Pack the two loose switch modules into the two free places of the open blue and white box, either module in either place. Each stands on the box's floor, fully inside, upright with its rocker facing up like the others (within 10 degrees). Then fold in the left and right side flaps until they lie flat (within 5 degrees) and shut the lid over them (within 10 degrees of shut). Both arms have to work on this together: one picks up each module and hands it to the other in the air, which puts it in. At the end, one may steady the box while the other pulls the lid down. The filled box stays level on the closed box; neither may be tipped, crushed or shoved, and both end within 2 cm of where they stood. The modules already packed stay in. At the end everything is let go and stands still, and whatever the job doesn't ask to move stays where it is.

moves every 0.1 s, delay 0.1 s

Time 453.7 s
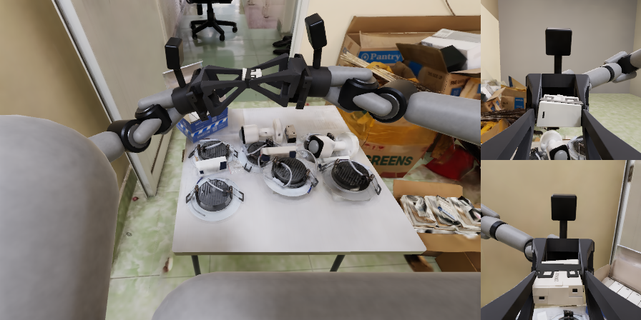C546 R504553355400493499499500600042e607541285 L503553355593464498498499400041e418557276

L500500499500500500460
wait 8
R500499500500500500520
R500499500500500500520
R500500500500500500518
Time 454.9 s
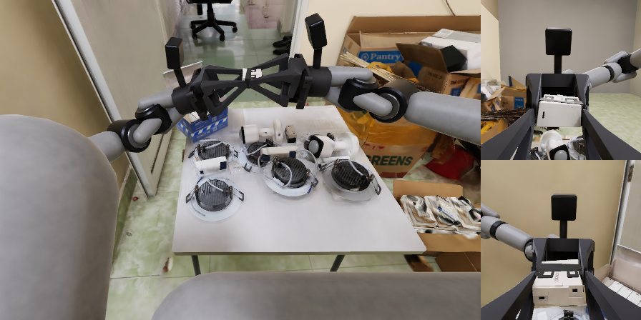C546 R504553355400493499499500600050e607541285 L503553355593464498497499400041e418557276

L499499502
L499499502
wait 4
R515501500 L493500502499499502490
R530501500 L486501504499499504490
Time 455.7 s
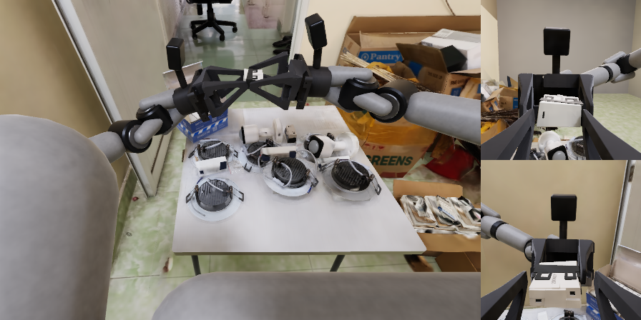C546 R505553355400494498498500600060e608541284 L503553355593464498497498400041e418556276

R530502502 L486500504499499504490
R519505506501501493500 L490500507498497508490
R512512508500501485500 L493503509495495512490
R511514511500501481500 L492504513495493516490
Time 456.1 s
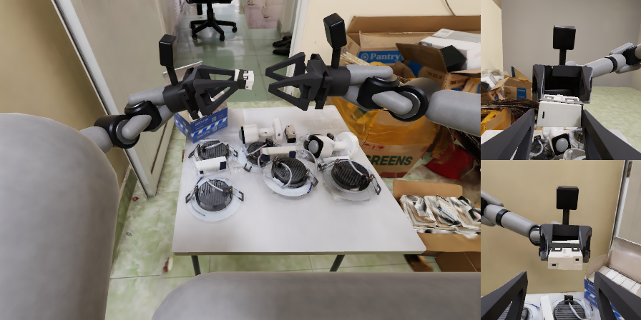C546 R513555355400500498498501600060e610537281 L499554358596472502501495400041e416552275

R512510513501501481500 L494505512495494518490
R513513513501501480500 L494505513495493518490
R512512512501500480500 L494505513495493517490
R511512511500500481500 L494505512495494517490
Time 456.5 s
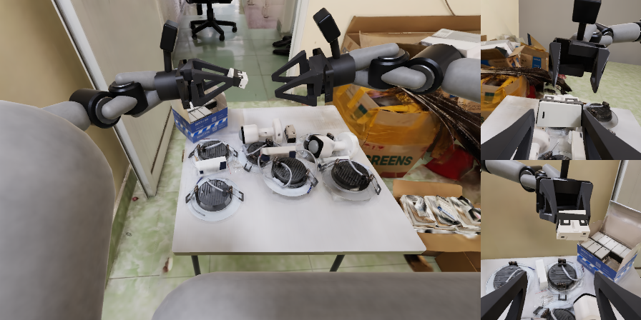C546 R518560360405531499499499600060e609529282 L496557364599499515514488402041e414541274

R509513510500500481500 L493506513495494518490
R510513510500500481500 L493505514495493518490
R510511511500500481500e492493508 L493504514495493517490
R510511511500500481500e491494509 L492505514495493517490
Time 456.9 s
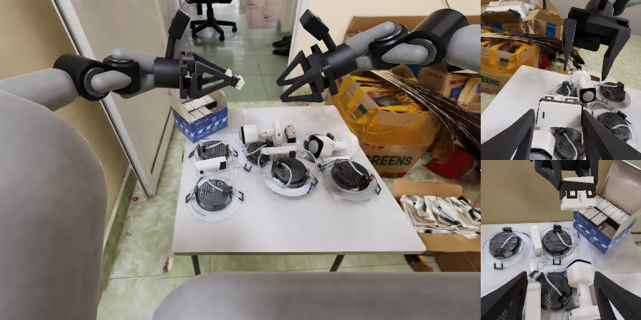C546 R522566363418556498498500600060e605524285 L493559368595524522526484405041e415534275

R509510511501500482500 L492505515495492518490
R510511511501501482500 L494504514495493517490
R510511511500501481500 L494503514496494517490
R510512510500500481500 L494504514495493517490
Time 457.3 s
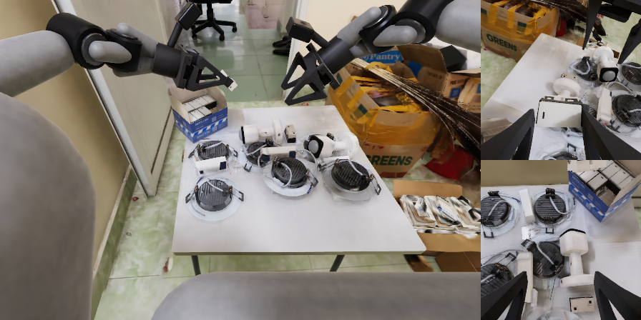C546 R525570366432574500499499600060e602521288 L490562373585545528538484409041e417529277

R509511510500500481500 L494504514495493517490
R509511510500500481500 L495503514496494517490e513496518
R509510511500500481500 L494503514496494517490e515496519
R509510510500500482500 L495503515496493516490
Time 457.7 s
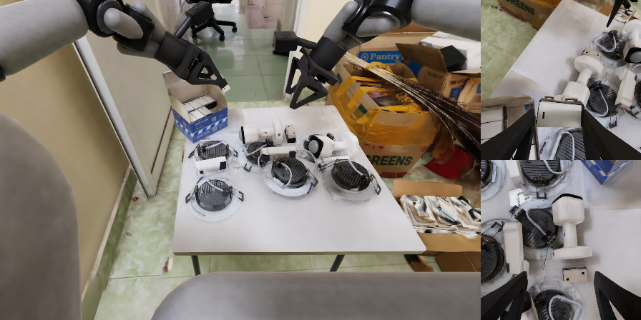C546 R529575370455589500498500600060e595517293 L487565378568567530550488414041e422526284

R509510510500500482500 L495501515496493517490
R509511509500500482500 L496503513495494517490
R508510509500501483500 L497502513495494516490
R506511508500501485500 L498505512496495514490
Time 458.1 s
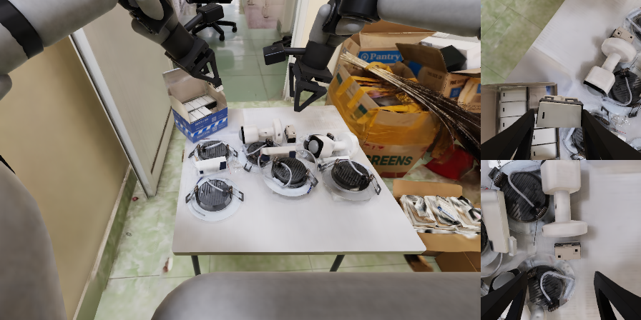C546 R533580374483598500498500600060e585514297 L483568385544584531562496422041e431523292

R506512508500500486500 L499508510496496513490
R505518505500500490500 L502516505497498507490
R503520504500501494500 L504518503
R504520503500501497500 L502518502499500501490
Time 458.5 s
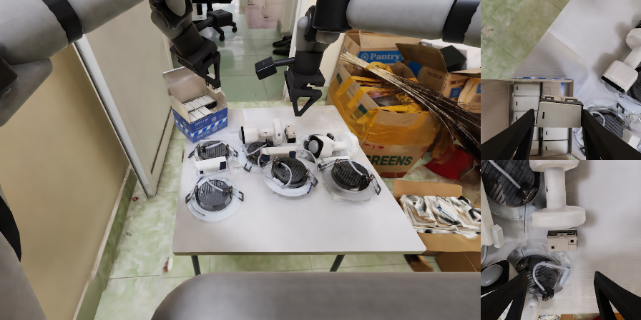C546 R534584376497600500497500600060e579514300 L483571388533590529565501424041e438522297

R505517504500501497500 L500518502
R505513502 L500511502
R503506502 L500509502
R503503502 L499510502
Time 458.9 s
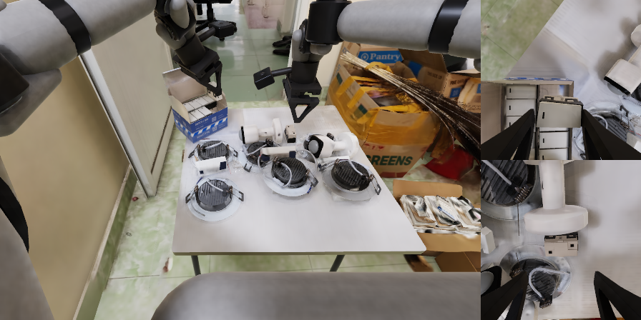C546 R535589376500600500497500600060e578516301 L483577388533590528566500424041e438524298

R503502503 L499511501
R503501502 L499511501
R502502501 L500510501
R501501501 L500510501
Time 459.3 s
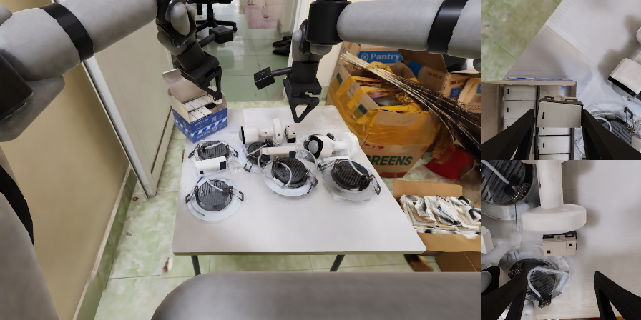C546 R535589376500600500498500600060e577516301 L483580388533590528566500425041e438526298

L500507501
L500504501
L500502501
L500502501
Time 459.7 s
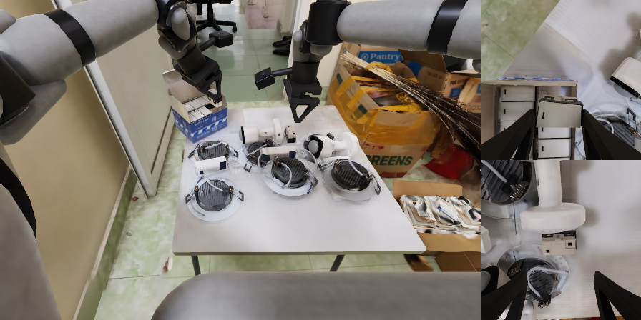C546 R536589377500600500498500600060e577516301 L483581388533590529566500425041e438527298

hold
hold
hold
hold
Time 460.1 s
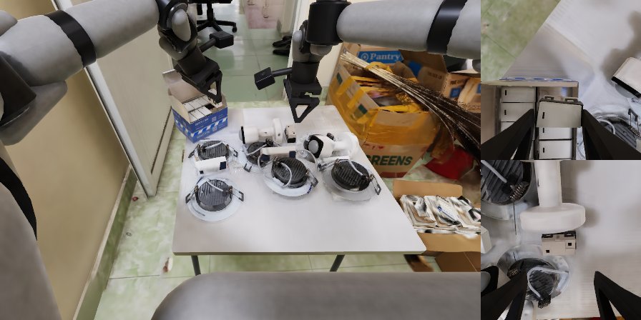C546 R536589377500600500498500600060e577517301 L483582388532590529566501425041e438527298

hold
L499503501
L499505502
L499507501
L499508500
L499508500
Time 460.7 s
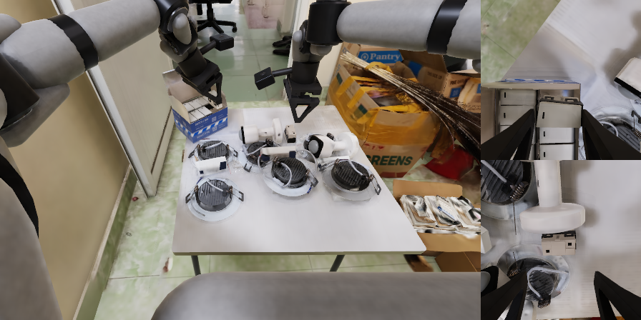C546 R536589377500600500498500600060e577517301 L483584389532590529565501424041e438528298

L499508500
L499508500
L499508500
L499506500
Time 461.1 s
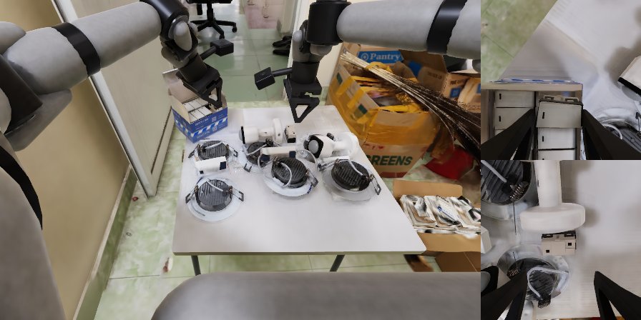C546 R536589377500600500498500600060e577517301 L483586389532590529565501424041e438529298

L499506500
L499507500
L499507500
L500505500
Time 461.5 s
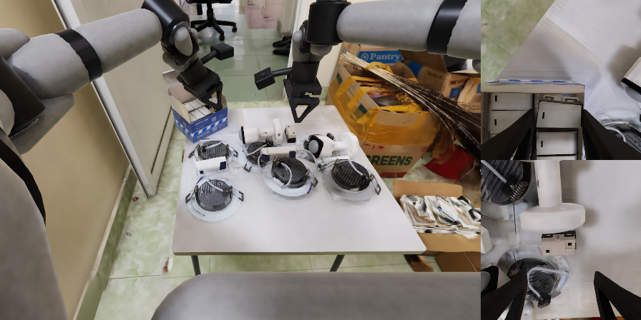C546 R536589377500600500498500600060e577517301 L483589389532590529565501424041e437531299

hold
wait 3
L496499498
L493499495
L491500493
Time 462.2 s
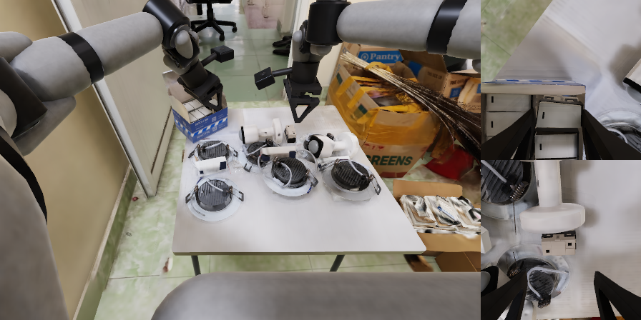C546 R536589377500600500498500600060e577517301 L482590389532590529565502424041e437531298

L491501492
L492501492
L493501492
L496501494
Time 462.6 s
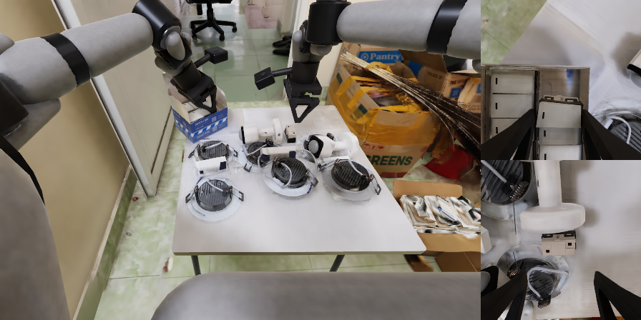C546 R536589377500600500498500600060e577517301 L478589386532590530566502424041e434530296

L498501496
L500501497499499500514
L500501498499499500513
L501501497499500500512
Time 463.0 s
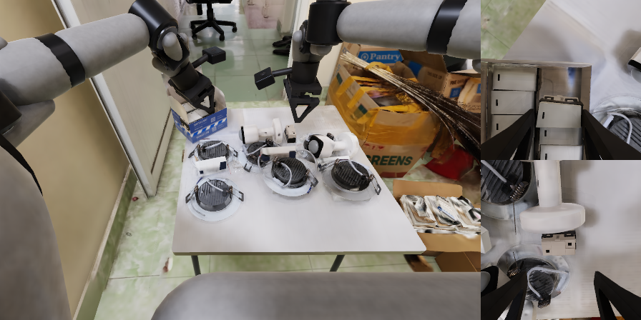C546 R536589377500600500498500600060e577517301 L478589386531590530566502425046e433530295

L501501497
L501501497
hold
hold
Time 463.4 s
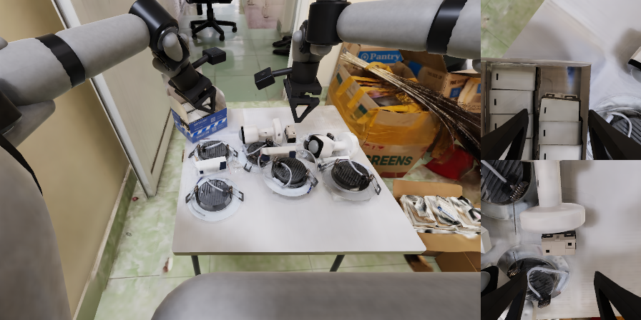C546 R536589377500600500498500600060e577517302 L478590386531590530566502425052e433530295

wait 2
R499513499500498500500 L500493500
R497526498500495500500 L500486500
R496532497499495500500 L502475498
R497529497499496500500 L504465498
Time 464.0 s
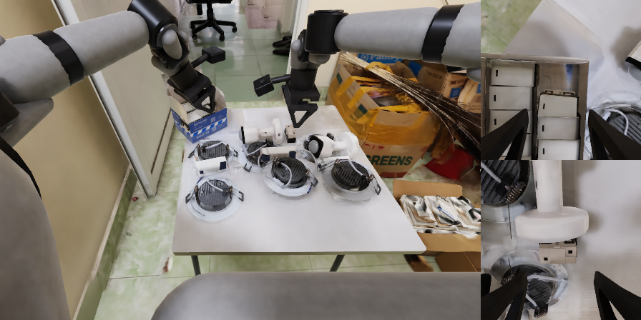C546 R535597376500600500494500600060e577520302 L478587385531591528566501425052e433528295

R498521500 L505460497501500499508
R499517500 L505458498501500499508
R499511500 L503469499501500500505
R499507499 L502484500
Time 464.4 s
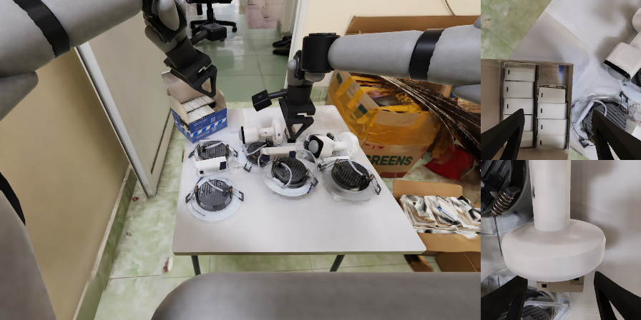C546 R535604376500600500493500600060e577524304 L479573383531591529566502425060e434522294

R500502500 L502495500
R499500501501500500460
R500500501501500500460
R500500501500500500460
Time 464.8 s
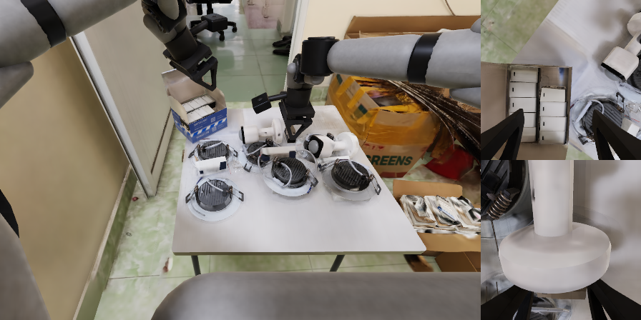C546 R535604376500600500493500600044e577524304 L480571383531590530566502425060e434521294

R499500500500499500460
R499500500500500500460
R500500500500500500460
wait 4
R499487499
R500476500
R499479500
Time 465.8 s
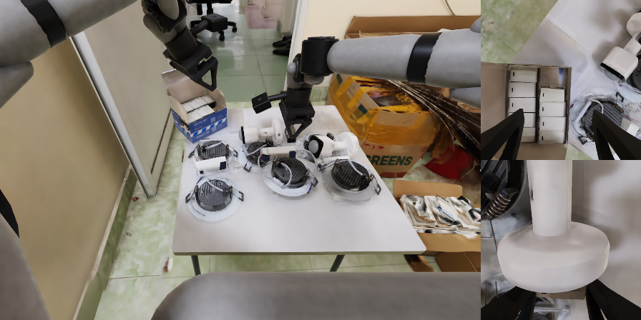C546 R535603376501600499492501600042e577523303 L480571383531590529566502425060e434521294

R499480499
R498481497
R498482498
R499482499
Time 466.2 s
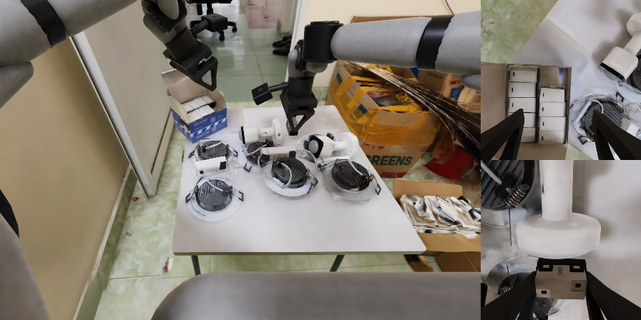C546 R535597376501600500492500600042e577520302 L480571383531590529566502425060e434521294

R499486498
R499489498
R498490498
R498490498
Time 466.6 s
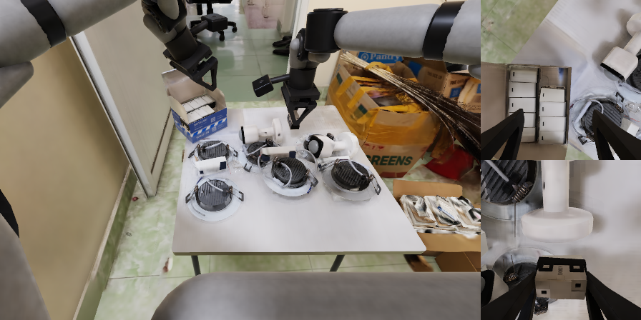C546 R535592376501600500492500600042e577517302 L480571383531590529566502425060e434521294

R499490498
R498490498
R498493498
R498496498
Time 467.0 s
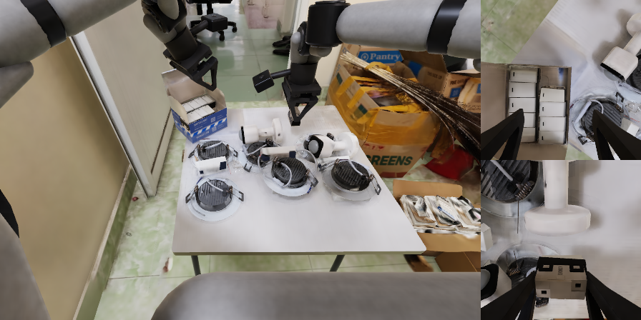C546 R535589376501600500492500600042e577516301 L480571383531590529566502425060e434521294

R498498498
R498498498
R498498498
R499498498
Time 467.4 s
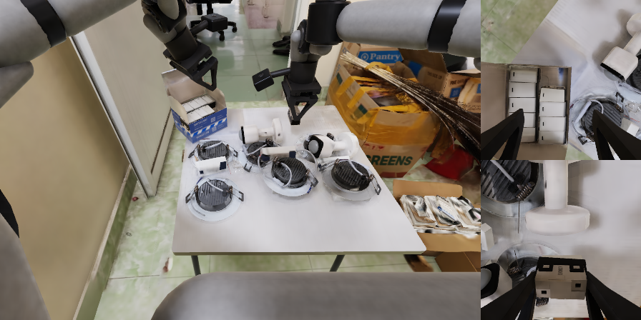C546 R535589376501600500492500600042e577516301 L480571383531590529566502425060e434521294

hold
hold
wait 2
R494495497500500508490 L502498496503503493500
R489489493500500516490 L503496491505506486500
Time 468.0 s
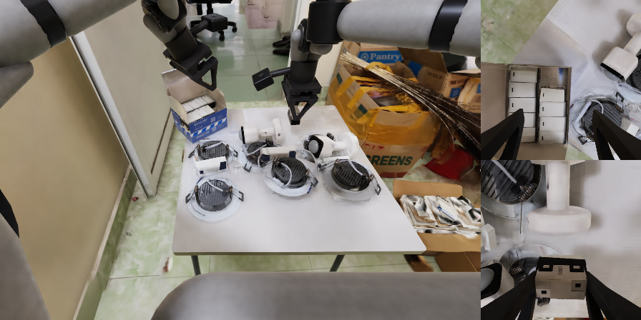C546 R534588375499600499492501600042e578516301 L480571383533590530565501424060e433521293

R491487494500500519490 L499497489506506483500
R493489494500501518490 L497499489506505484500
R492493492499501518490 L500499489506506484500
R489492491499500519490 L502497489506507483500
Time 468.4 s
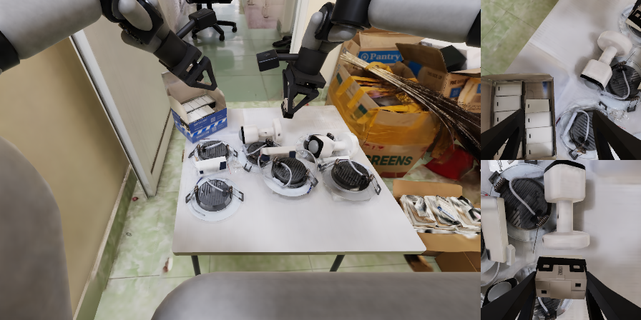C546 R528581371470595498493500600042e588517297 L482568378558575533556493417060e422524284

R490489493500501519490 L501497488506506483500
R490489493500501519490 L500498488505506484500
R490490492500501519490 L501497488505507484500
R490490492500501519490 L502496488506506483500
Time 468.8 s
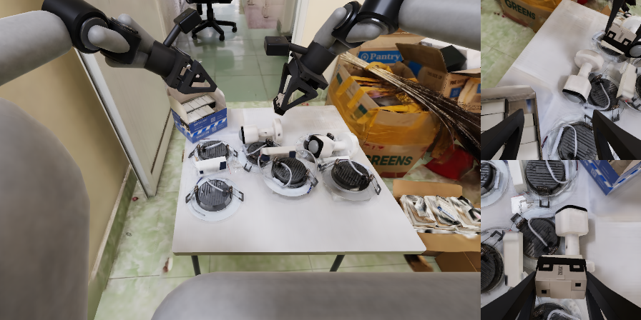C546 R523575368445583498494499600042e596520293 L483566374577556531545488411060e416527276

R490490493499501518490 L503496487506506483500
R490489493500501519490 L502497487506507483500
R489489493500501519490 L501497488506507483500
R490490492499501519490 L502496488506506483500
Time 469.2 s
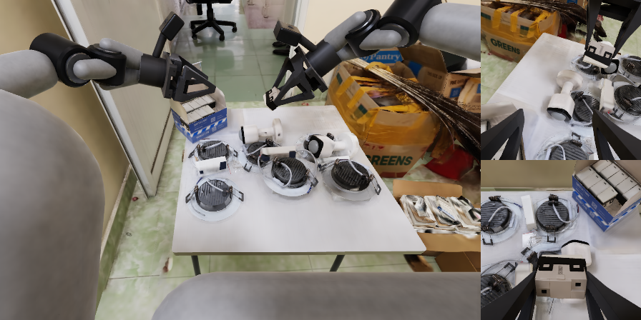C546 R518570365427568497495499600042e601524290 L484564370589536528534487407060e413530272

R490489493500501519490e512520493 L503496488505506483500
R489489493500501519490e511521493 L503495488506507483500
R489490492499501519490 L502495489506507483500
R490490492499501519490 L502496490506506483500
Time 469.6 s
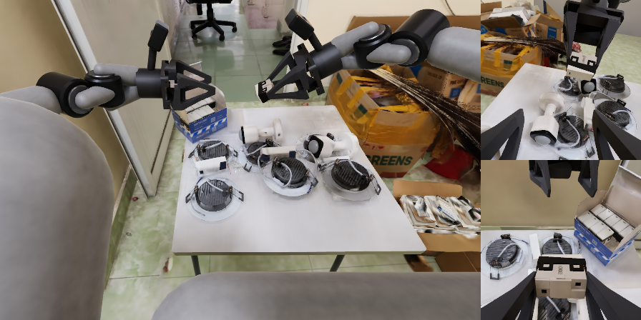C546 R513563362411546497496498600042e605531287 L486562364597511520521489403060e412536270

R490489493499501519490 L502496490506506483500
R489487494500502519490 L503495489506506482500
R489488493499502519490 L503495490506506483500e503530501
R489488492499501519490 L503496490506506483500e504531501
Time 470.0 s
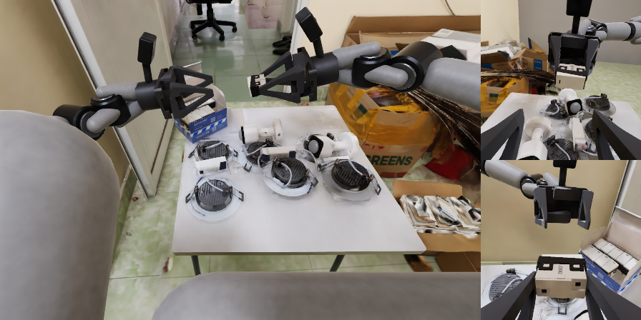C546 R508557357402517497497499600042e608538285 L487559359598484509508495400060e413546271

R490487493499502519490 L506495490505505484500
R489487493499502519490 L507496491504505487500
R493493496500501512490e499520499 L505496495503503492500
R497499500500501505490e499512500 L507495500501500496500
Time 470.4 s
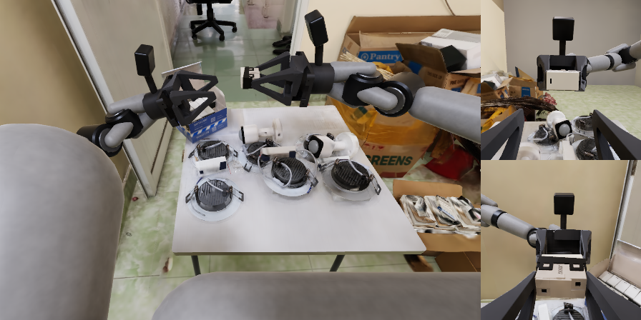C546 R505553355400497498498500600042e608544284 L489558356595468501501499400060e414554272

L509494501
L510493501501499498500
L510494501
L509496501
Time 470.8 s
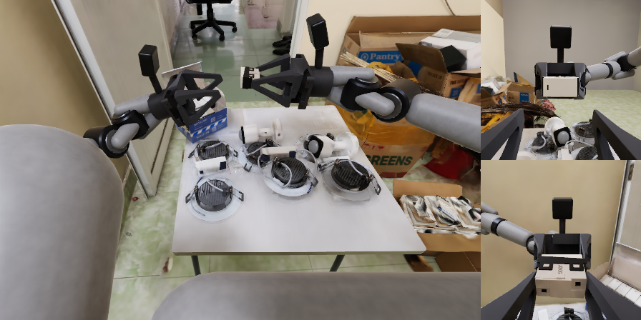C546 R505553355400494499499501600042e608547284 L492556356594465501500499400060e415556272

L509496501501500499500
L509495500
L509496501
L506497501
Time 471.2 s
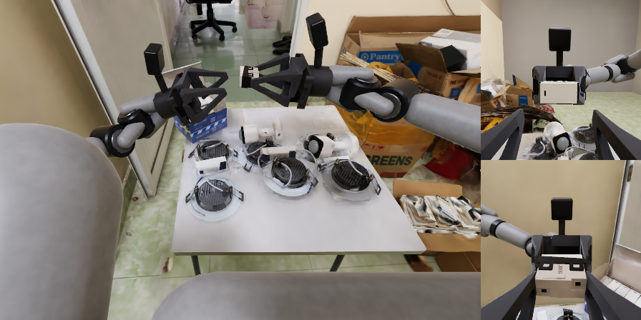C546 R505553355400493499499500600042e608547284 L494555356593464500500500400060e416556273

L503497501
L502499501
L502499501
L502499501
L502499501
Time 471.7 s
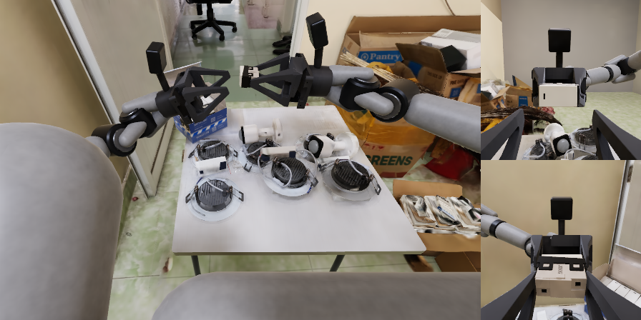C546 R505553355400493499499500600042e608547284 L495555355593464500500500400060e416556273

hold
hold
hold
hold
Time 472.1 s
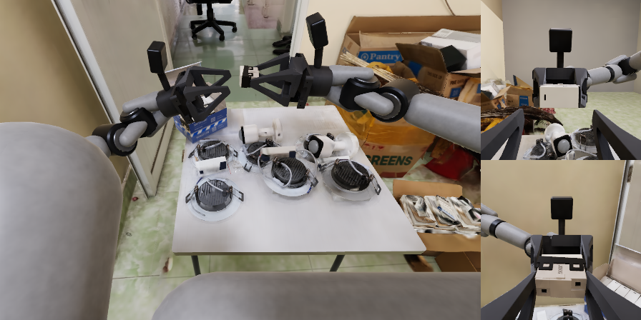C546 R505553355400493499499500600042e608547284 L495555356593464500500500400060e416556274

hold
L505498500500501500500
L509496500
L510496501500502499500
L507498500
L506499500
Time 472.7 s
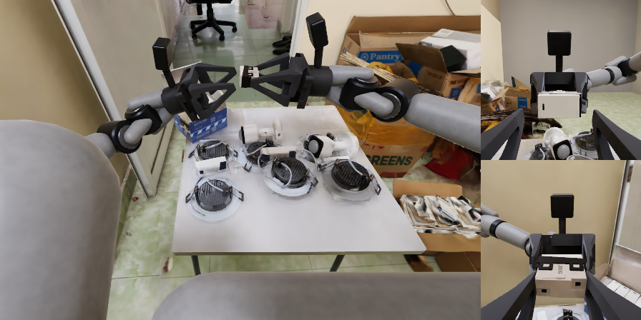C546 R505553355400493499499500600042e608547284 L498553356593464498499501400060e417557275

L506499500
L507498501
L507498501500501500500
L507498500
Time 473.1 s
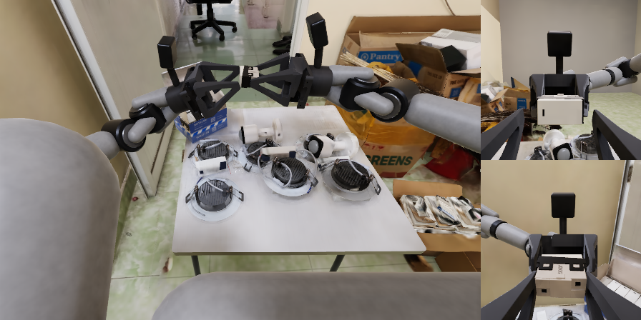C546 R505553355400493499499500600042e608547284 L501552356593464498498501400060e418557276

L504500500
hold
L500501500499501501460
L500501500499501501460
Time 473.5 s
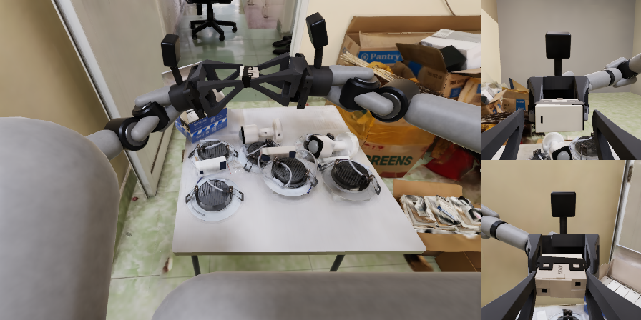C546 R505553355400493499499500600042e608547284 L502552356593464497498501400053e418557276

L500500500500501500460
L500501500499500500460
L500500500500500500460
L500500500500501500460
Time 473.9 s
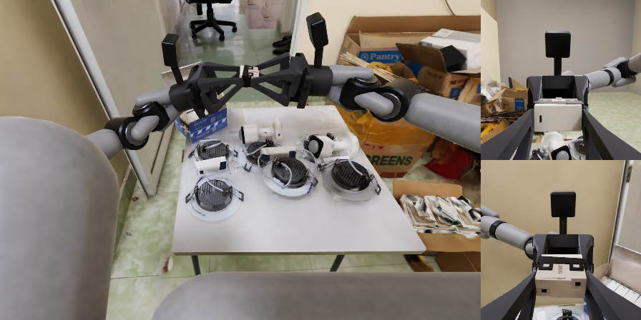C546 R505553355400493500500500600042e608547284 L502552356593464497497501400041e418557276

hold
hold
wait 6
R500500500500500500520
R500500500500500500520
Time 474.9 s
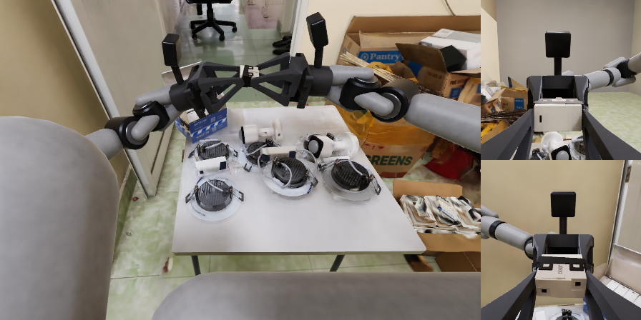C546 R505553356400493500500500600042e608547284 L502552356593464497497501400041e418557276

R500500500500500500518
hold
hold
hold
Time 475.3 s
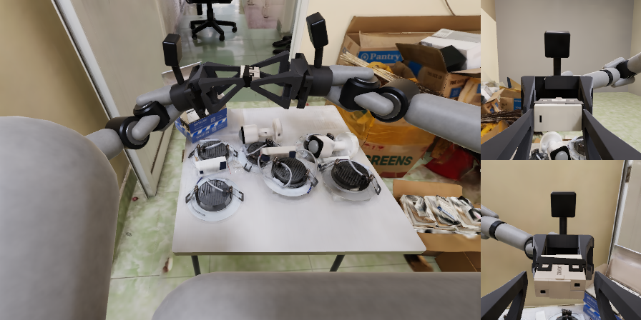C546 R505553356400493500500500600060e608547284 L502552356593464496496501400041e418557276

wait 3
R515501500 L493501502499499502490
R530502500 L486501503498498504490
R530502502 L487501503498498503490
R518506516499501493500 L490502507497496508490
R508507528499500486500 L493504510495495513490
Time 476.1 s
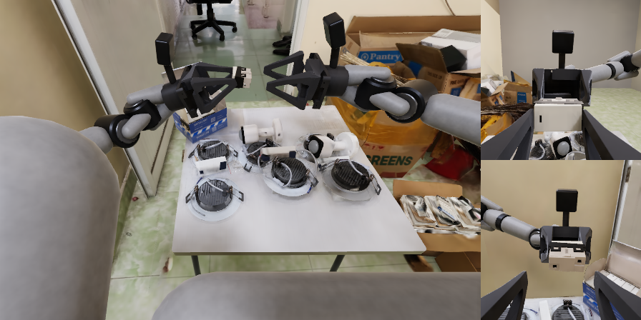C546 R512553355400495498498500600060e610544282 L499553357595469499499498400041e416554275

R506506538499501482500 L492505514495493516490
R504500536501500483500 L494505514495492517490
R503503535500500484500 L495508514494492517490
R504505535499500484500 L494507514495493518490
